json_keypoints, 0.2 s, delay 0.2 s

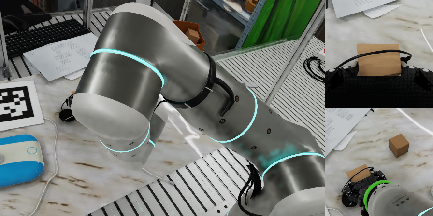R 667 128 38, 68 -17 -71, -24 -97 0, 66. Camera -33 464 831, 49 -52 -70, -54 -81 23
{"arm": {"points": [584.7, 148.6, 123.1, 676.9, 169.8, 37.8, 656.4, 86.4, 38.1]}}

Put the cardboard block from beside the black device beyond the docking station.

{"arm": {"points": [567.3, 158.7, 134.6, 655.1, 160.9, 49.6, 644.0, 115.8, 49.7]}}
